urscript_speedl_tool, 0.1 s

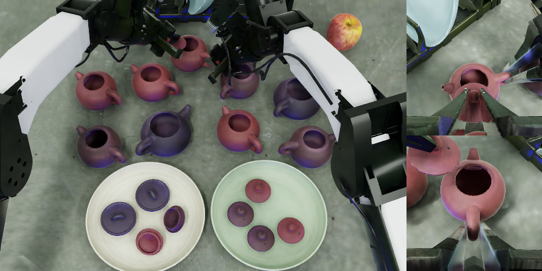R 24 679 597, -56 74 38, 57 1 82, 12. L -53 621 604, 54 68 50, 69 -1 -72, 12. Camera 724, 1 85 52, 100 -1 0

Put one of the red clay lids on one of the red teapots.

speedl(in_tool([0.003, 0.001, 0.002, 0.00, 0.00, 0.00]), a=5) # right
rq_move(255) # right
speedl(in_tool([0.014, 0.001, 0.088, 0.00, 0.00, 0.00]), a=5) # left
rq_move(255) # left
